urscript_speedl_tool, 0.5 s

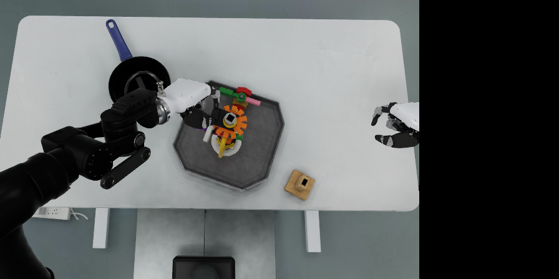R 390 841 233, -70 71 -11, -16 0 99, 24, tips -54 115 196, -56 176 187, -64 128 153, -84 130 144, -104 131 134. L 11 790 254, 72 64 -27, 31 5 95, 21, tips 38 129 191, 45 179 195, 56 131 159, 76 135 150, 96 137 141. Camera 993, 0 97 24, 100 0 0

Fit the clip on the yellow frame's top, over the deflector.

speedl(in_tool([0.000, 0.000, 0.000, 0.00, 0.00, 0.00]), a=5) # right
rq_move(185) # right
set_thumb([0.000, 0.000, 0.000]) # right
set_index([0.000, 0.000, 0.000]) # right
set_middle([0.000, 0.000, 0.000]) # right
set_ring([0.000, 0.000, 0.000]) # right
set_little([0.000, 0.000, 0.000]) # right
speedl(in_tool([0.000, 0.000, 0.000, 0.00, 0.01, 0.00]), a=5) # left
rq_move(166) # left
set_thumb([0.000, -0.002, 0.001]) # left
set_index([-0.001, 0.003, -0.001]) # left
set_middle([0.000, 0.000, 0.000]) # left
set_ring([0.000, 0.000, 0.000]) # left
set_little([0.000, 0.000, 0.000]) # left
